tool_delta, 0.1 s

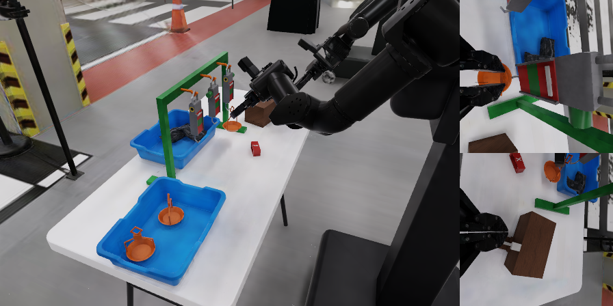R 263 559 1276, -57 80 18, 30 0 95, 0. L 20 584 1124, -56 75 36, 55 0 84, 19. Camera 721, 0 57 83, 100 0 0

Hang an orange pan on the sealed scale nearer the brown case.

R500500500500500500500 L508497511500500500488
